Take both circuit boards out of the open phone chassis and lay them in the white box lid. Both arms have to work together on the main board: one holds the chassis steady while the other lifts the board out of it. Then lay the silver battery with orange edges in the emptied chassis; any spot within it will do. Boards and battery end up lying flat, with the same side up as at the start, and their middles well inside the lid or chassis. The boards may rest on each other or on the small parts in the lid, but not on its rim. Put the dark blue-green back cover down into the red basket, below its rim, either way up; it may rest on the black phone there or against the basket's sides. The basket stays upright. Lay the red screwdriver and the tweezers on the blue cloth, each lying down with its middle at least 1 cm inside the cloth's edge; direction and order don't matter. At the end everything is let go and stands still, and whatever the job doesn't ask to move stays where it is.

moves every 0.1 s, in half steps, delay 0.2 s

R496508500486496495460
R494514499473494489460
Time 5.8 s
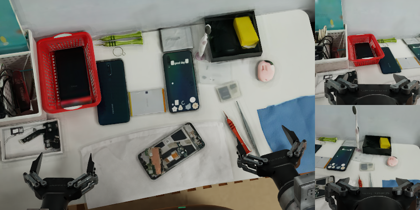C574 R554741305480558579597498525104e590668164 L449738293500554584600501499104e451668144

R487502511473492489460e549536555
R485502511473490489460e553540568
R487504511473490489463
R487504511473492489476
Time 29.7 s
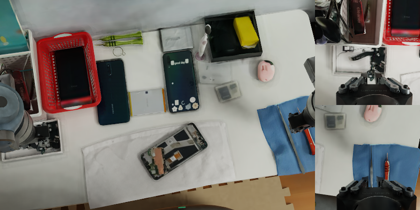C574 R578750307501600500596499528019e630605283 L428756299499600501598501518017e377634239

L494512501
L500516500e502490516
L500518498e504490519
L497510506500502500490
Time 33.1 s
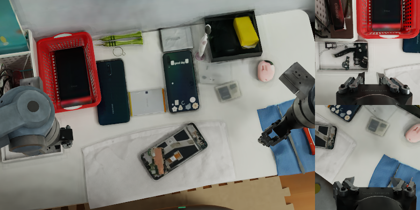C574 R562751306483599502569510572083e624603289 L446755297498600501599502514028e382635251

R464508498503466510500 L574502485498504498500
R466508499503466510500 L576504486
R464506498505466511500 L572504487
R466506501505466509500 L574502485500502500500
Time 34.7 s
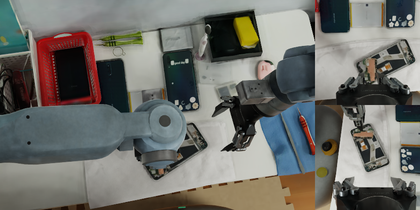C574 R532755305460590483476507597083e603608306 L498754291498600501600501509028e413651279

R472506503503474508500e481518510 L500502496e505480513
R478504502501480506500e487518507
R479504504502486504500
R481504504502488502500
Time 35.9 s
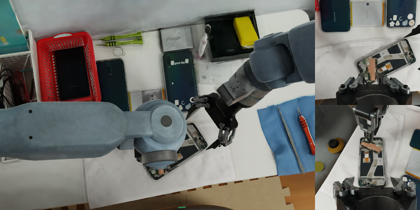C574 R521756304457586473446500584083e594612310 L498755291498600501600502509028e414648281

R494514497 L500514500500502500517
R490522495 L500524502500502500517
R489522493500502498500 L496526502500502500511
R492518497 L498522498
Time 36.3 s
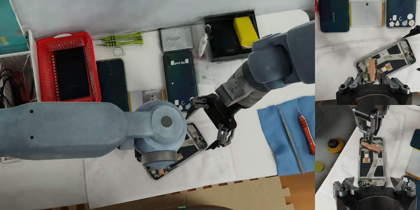C574 R520758304458586472446500584083e593614311 L498757291498600501600501509042e414649281

R490514497 L498520498
R494512499 L500514498
R494510499 L498514498
R494512499 L500516496
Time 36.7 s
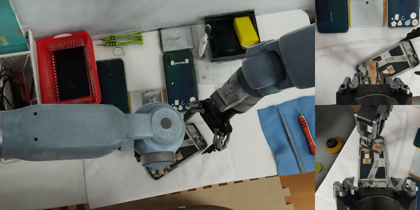C574 R518761303458587473446500584083e591616311 L497760292498600501600501508044e415650281

R494514497 L501518494
R496510500 L501512494
R498504502 L500504496
R498500504
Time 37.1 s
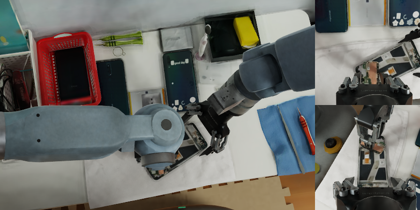C574 R517764302458587473446500584083e590618312 L497763291499600501600501508044e415651280

hold
hold
hold
hold
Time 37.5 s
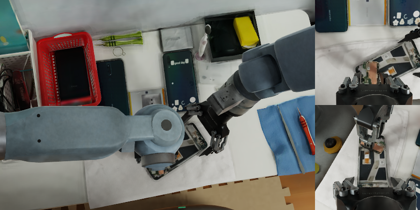C574 R517764302458587473446500584083e590618312 L497763291499600501600501508044e415651280

hold
hold
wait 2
R500500500500500500471
R500500500500500500471
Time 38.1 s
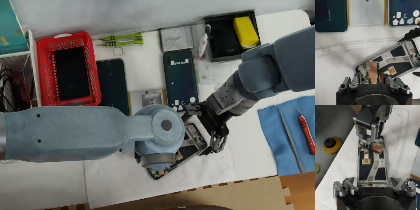C574 R517764302458587473446500584083e590618312 L497763291499600501600501508044e415651280

R500500500500500500479
R500500500500500500484
R500500500500500500484
R500500500500500500484
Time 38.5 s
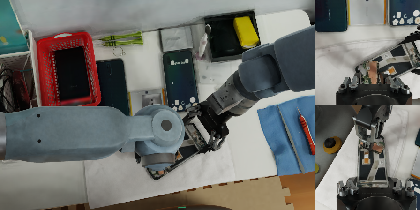C574 R517764302458587473446500584071e590618312 L497763291499600501600501508044e415651280

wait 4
L500500500500500500474
L500500500500500500474
L500500500500500500482
L500500500500500500485
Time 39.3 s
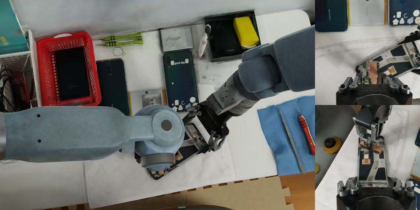C574 R517764302458587473446500584071e590618312 L497763291498600501600501508034e415651280

L500500500500500500485
L500500500500500500485
L500488500
L500476500
L498456504
L497444510
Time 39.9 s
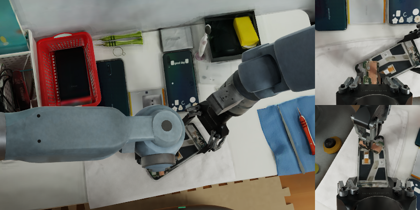C574 R517764302458587473446500584071e590618312 L498761290499600500600501507034e415650281

L501460510
L501484510
L497496506
L497496506
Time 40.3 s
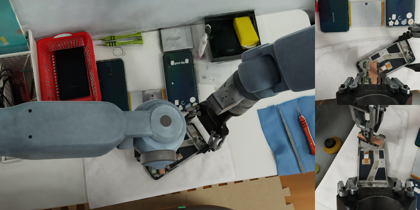C574 R517764302458587473446500584071e590618312 L498755290499600500600501507034e413647281

L497496506
L497496506
L497498506
L498498504
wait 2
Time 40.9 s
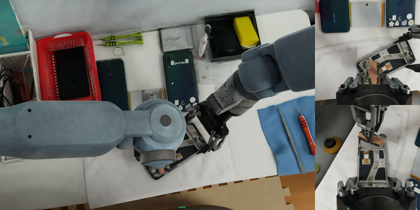C574 R517764302458587473446500584071e590618312 L497754291499600501600501508034e413647281

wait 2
R500500500500500500514 L478500504
R500500500500500500512 L455500507
R500500500500500500509 L437500508
L433500505
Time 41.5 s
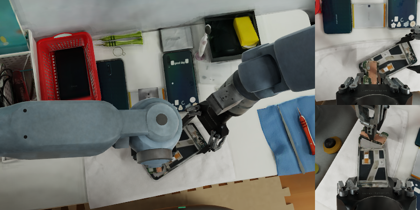C574 R517764302458587473446500584080e590618312 L493754292498600501600501508034e409646279

R507474513502504496500 L429500507500498500490
R516448524503508492500 L429500507e448488454
R489456533506514484500 L431500505e451492453
R460480536508520479500 L435502503498498500490
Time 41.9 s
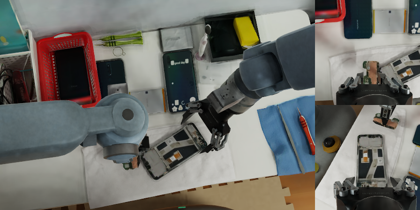C574 R519759306460588476449500586081e589615312 L478754294498600501600502509034e399641272

R436488532508520479500e450496515 L435502503
R440492536508520477500 L431502509500498500490
R438496534508520477500 L427502509
R440498538508522477500 L427502507500496500490e463488450
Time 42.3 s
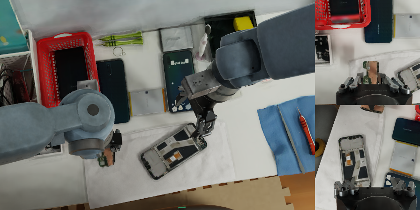C574 R511756314474596487465503594081e582611314 L464754295499600501599501510034e390638263

R440498538508522477500 L429500509e467490450
R441498542509522475500 L431502507
R439498542508520479500 L431504507
R441498544508518481500 L427502509500496500490
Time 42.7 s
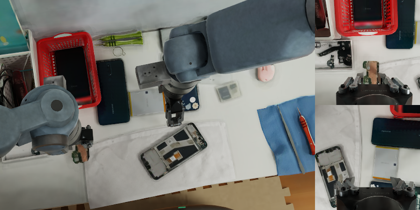C574 R500756322492600496482502598081e566613316 L450754297499600501599501511034e383635254

R467500527505510490500 L427502509
R483500510 L427502509
R502504498e480484498 L427500509500498502490
R500502496e474480497 L427502507
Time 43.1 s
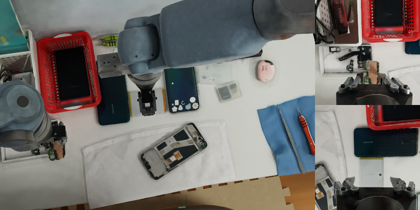C574 R492756328500600501489499599081e554614316 L436753299499600501599501513034e379631246

L427502509498496500490
L429502507
R499502494 L453500507
R498502496 L465510504
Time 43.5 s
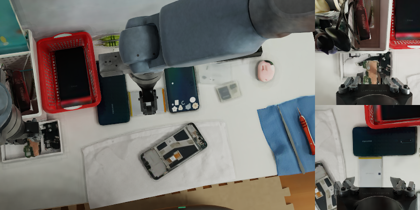C574 R492756328500600501490499599081e552613316 L421753301499600501599501514034e377628241

R498502496e480488498 L466518502e499486506
Re482486498 L460520498500498502490e499482508
R501498506 L472512501
L490514501
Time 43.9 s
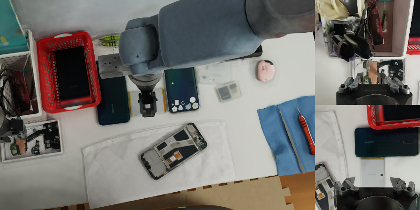C574 R492756327500600500489499599081e551612315 L414756302498600501599501515034e376627240

L496520500
L496524496
L497522494e506492521
L499520494e507488525
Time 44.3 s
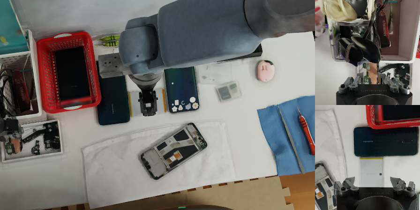C574 R492756328500600500489499599081e550611315 L413758303498600502599502515034e377626242

L496516498
L496516500
L496512500
L499508494
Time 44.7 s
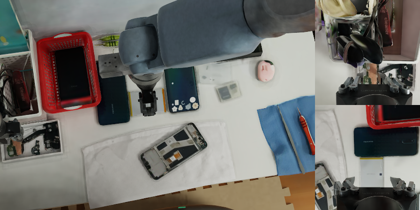C574 R492756328500600500489499599081e550611315 L413761303498600502599502515034e377625245

L501506494e503492510
L501506494e503492510
hold
hold
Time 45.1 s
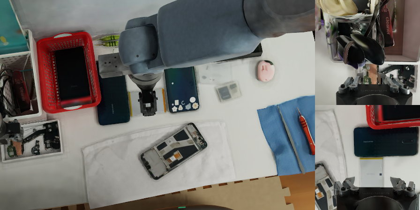C574 R492756328500600501489499599081e550611315 L412763302498600501599502515034e378625246

hold
hold
hold
hold
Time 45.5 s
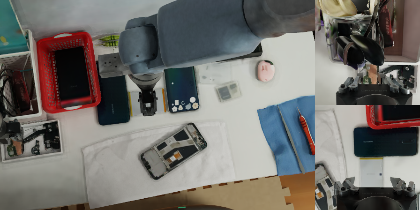C574 R492756328500600501489499599081e550611315 L412763302498600501599502515034e378625246

hold
hold
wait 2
R500524500500498500491 L500500500500498500514
R500548500500496498491 L500500500500498500507
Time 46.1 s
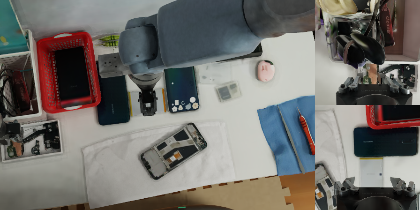C574 R492756328500600501489499599081e549612315 L412763302498600501599502515034e378625246

R505546494498496498493
R502530496 Le505486513
R502514502 L498478502e499472506
R500508498e508512501 L498458502
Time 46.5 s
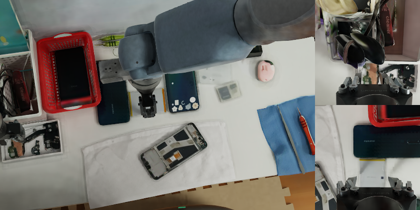C574 R492763328500600501487499599073e548617315 L412763302498600501599502516041e378623246

R500502496e510508501 L502462500
R502502496 L504470496
R502502496 L504474496
R502502496 L502476498e500472502
